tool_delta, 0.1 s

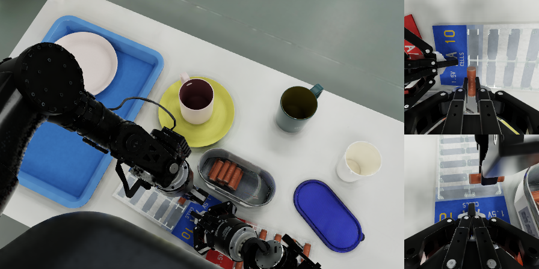R -13 983 147, -57 70 43, 61 0 80, 0. L -36 948 192, 14 99 -4, -83 14 53, 13. Camera 1000, 0 95 33, 100 0 0

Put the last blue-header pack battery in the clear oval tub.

R501501498500498500501 L463474466510491496487
